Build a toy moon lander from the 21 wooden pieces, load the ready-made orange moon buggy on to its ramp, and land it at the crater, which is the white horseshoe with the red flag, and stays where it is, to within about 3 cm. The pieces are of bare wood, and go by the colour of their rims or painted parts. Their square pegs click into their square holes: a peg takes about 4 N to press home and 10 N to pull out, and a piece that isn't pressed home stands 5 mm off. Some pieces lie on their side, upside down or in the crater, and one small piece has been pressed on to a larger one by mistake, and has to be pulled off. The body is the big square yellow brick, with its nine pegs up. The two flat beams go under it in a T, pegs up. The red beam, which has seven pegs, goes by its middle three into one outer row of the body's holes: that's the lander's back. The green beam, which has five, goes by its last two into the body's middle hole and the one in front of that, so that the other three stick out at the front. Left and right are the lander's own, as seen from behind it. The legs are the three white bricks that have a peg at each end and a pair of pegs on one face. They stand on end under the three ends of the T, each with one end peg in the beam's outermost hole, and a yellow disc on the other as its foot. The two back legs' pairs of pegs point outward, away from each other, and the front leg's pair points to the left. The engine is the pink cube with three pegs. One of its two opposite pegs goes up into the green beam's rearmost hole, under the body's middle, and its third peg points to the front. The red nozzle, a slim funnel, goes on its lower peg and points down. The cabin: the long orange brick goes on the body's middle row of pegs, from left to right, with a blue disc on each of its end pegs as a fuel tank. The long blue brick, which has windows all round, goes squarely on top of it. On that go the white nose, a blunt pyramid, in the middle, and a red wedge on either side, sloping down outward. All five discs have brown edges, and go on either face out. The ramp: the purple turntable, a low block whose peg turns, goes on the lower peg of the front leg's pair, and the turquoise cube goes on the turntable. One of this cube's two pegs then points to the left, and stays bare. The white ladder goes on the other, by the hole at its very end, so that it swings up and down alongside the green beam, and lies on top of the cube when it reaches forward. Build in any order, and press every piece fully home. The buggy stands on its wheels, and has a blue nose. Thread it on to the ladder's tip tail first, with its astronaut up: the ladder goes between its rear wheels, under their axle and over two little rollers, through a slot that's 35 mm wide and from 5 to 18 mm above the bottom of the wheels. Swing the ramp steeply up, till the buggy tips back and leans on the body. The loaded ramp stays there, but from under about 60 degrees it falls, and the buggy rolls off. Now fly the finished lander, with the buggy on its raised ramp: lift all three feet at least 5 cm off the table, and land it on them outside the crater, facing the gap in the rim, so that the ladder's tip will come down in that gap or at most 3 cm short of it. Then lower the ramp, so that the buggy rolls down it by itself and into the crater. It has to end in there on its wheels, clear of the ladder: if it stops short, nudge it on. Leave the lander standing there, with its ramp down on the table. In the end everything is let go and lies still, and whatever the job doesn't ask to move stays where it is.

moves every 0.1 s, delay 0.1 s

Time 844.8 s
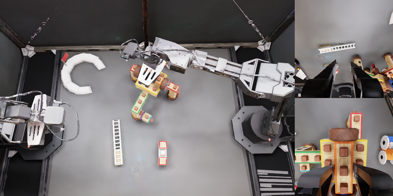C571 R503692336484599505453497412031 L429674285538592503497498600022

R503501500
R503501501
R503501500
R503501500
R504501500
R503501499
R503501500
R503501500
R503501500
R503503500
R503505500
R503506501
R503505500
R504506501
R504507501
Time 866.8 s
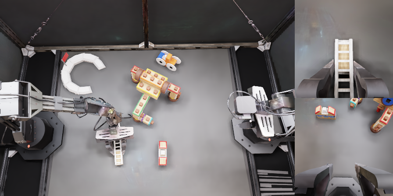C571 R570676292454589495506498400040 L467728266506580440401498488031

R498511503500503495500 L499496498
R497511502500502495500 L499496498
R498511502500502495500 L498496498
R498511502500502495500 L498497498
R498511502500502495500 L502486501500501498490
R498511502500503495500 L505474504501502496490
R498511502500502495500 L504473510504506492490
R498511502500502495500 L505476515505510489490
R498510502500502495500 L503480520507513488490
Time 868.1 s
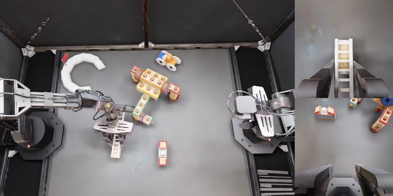C571 R570676292454589495506498400040 L466720274506585448402514511031

R498511502500502495500 L502481529510516488490
R498511501500502495500 L500481529511517488490
R498510502500502495500 L500480530511516489490
R498510501499502495500 L500480531512516489490
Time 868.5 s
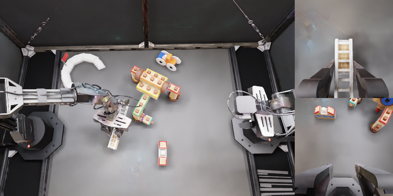C571 R570676292454589496506498400040 L465716282506590457408522533031

R497510501499502495500 L499480532512516490490
R498511502500502495500 L499478533512517490490
R498511503500502495500 L498478534512516490490
R498511502500502495500 L498478535513516491490
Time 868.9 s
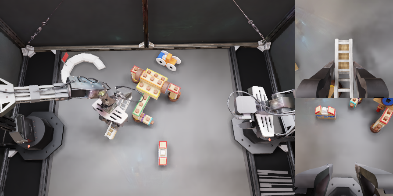C571 R570676292454589495506498400040 L464712292506594467419524554031

R497510502500502495500 L497478536514516492490
R497511502500502495500 L496477535514517493490
R498510502500503495500 L495476536514517493490
R498511503500503495500 L494474537515516494490
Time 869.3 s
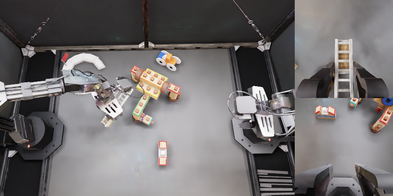C571 R570676292454589495506498400040 L462707303507598480434519573031

R498511502500502495500 L494472539516516494490
R498510502500502495500 L492472539515515496490
R498511502500502495500 L491471539516515497490
R498511501500502495500 L490469540516515497490
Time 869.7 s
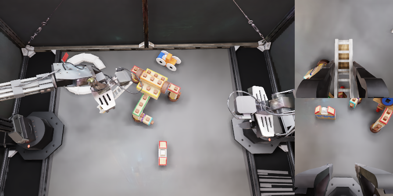C571 R570676292454589495506498400040 L458700315507600495451508587031

R498511502500502495500 L488468539516516498490
R497510502500502495500 L486466540517515499490
R497510501500502495500 L485466540517514500490
R498511502500502495500 L484464540518513501490
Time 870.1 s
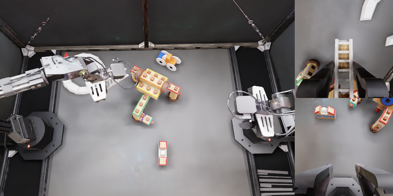C571 R570676292454589496506498400040 L453693327506599511469491595031

R498511502499503495500 L482463539518513502490
R497511501499502495500 L480461539518513503490
R498511502500502495500 L478458540518512504490
R498511502500502495500 L476457538517511506490
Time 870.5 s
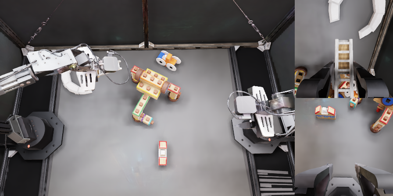C571 R570676292454589495506498400040 L446683339504596529488472595031

R498511503500502495500 L475457536517510506490
R497510502500503495500 L483468523512506503490
R498511502500502495500 L491480513507502500490
R498511502500502495500 L498487505504500498490
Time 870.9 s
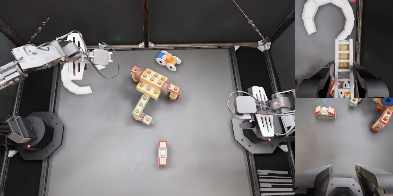C571 R570676292454589495506498400040 L439674348501591542501458591031

R497510502500502495500 L499491503
R498511502500502495500 L499490504502500498490
R498510502500502495500 L499491503
R498511502500502495500 L500491502
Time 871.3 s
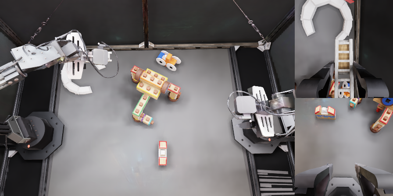C571 R570676292454589495506498400040 L439673348501590543501457590031

R497510502500502495500 L500491502502500498490
R498511502500502495500 L500491502
R497510502500502495500 L500491503502500498490
R498511502500502495500 L500491502502500498490
R498510502500502495500 L501490503502500498490
R497510502500503495500 L500490503502500498490
R498511502500503495500 L500492502
R497510502500502495500 L500492502
R497511501500502495500 L500491502502499498490
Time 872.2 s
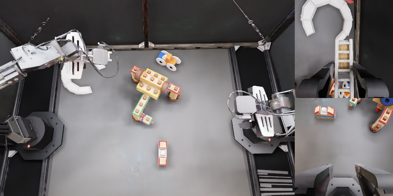C571 R570676292454589496506498400040 L439673348501590543502457590031

R498510501500502495500 L492480511507503501490
R498511501500502495500 L484469520512508505490
R498511501499502495500 L487466519513512508490
R498511501499502495500 L492467516512512508490
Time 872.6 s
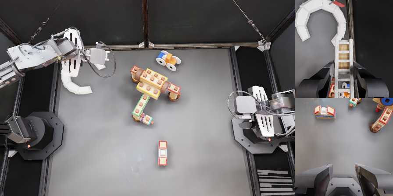C571 R570676292454589496506498400040 L436669351499587549511452587031

R498511502500502495500 L506480508508514508490
R498511503500502495500 L517489502506516508490
R497510503500502495500 L528497495504519508490
R498511503500502495500 L533500491503520507490
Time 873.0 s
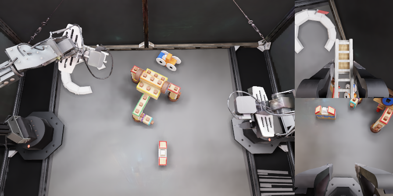C571 R570676292454589495506498400040 L438665354498583555531448580031

R498511503500502495500 L536501487502520506490
R498510503500502495500 L536501485502520506490
R498511502500503495500 L536503483502520506490
R497511502500503495500 L536503481502520507490
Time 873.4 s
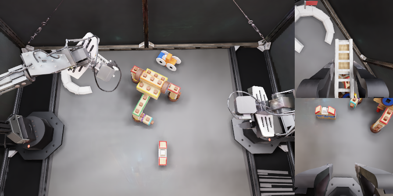C571 R570676292454589495507498400040 L449668349502583555555453569031

R498511502500503495500 L535503480503520506490
R498511501500502495500 L535504478503520506490
R498510502500502495500 L534504477503520506490
R498511501500502495500 L533502476502520506490
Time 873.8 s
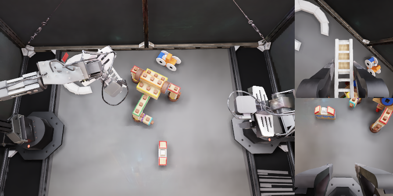C571 R570676292454589496506498400040 L460673342507583555574459553031

R497511502500502495500 L532503474502520506490
R497511502500502495500 L531504473503520505490
R498511501500502495500 L530505471503520506490
R498510501499502495500 L531504471503520506490
